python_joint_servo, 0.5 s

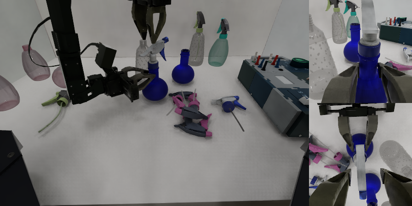R joints 46 22 -7 -2 73 -78, 336 11 199, 2 2 -100, 84 54 2, 44. L joints -28 49 46 25 -94 1, 322 12 86, 56 -83 -5, -83 -56 0, 26. Camera -116 -8 310, 80 1 -60, 1 -100 -1
right.servo_j([0.797, 0.379, -0.124, -0.026, 1.266, -1.357])
right.gripper.move(0.044)
left.servo_j([-0.497, 0.855, 0.809, 0.433, -1.649, 0.018])
left.gripper.move(0.026)

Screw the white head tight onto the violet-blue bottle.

right.servo_j([0.782, 0.422, -0.076, -0.022, 1.210, -1.361])
right.gripper.move(0.041)
left.gripper.move(0.000)
